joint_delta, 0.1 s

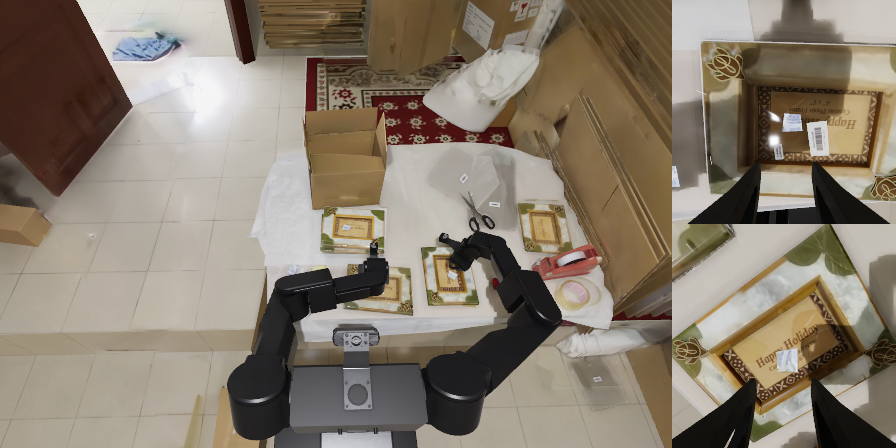R joints -58 51 66 -57 -60 49 59, 500 -393 103, 12 17 -98, 82 -58 0, 40. L joints 56 5 -84 75 59 75 -74, 444 -93 90, 21 -2 -98, -6 -100 1, 36. Camera -151 50 1344, 55 -1 -83, -2 -100 0

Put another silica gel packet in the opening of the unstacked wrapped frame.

R500500500500500500500501 L538464480575496534464501
